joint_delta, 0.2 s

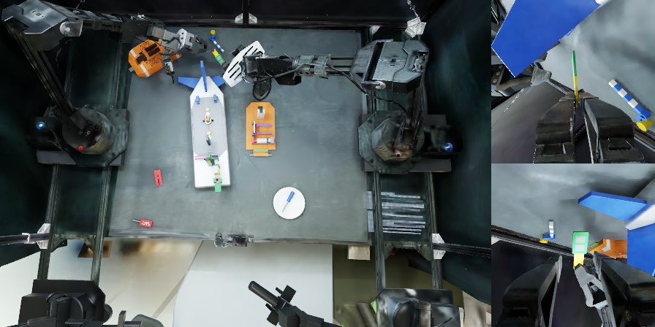R joints -20 26 7 -45 23 -121, 246 53 82, 46 49 -74, -75 66 -3, 34. L joints 59 20 33 -91 50 -111, 286 110 79, -6 -87 -50, 43 43 -80, 2. Camera -248 -16 963, 18 0 -98, 3 -100 0

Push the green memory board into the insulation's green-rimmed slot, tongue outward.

R503494508503497494501 L500500500500500500498
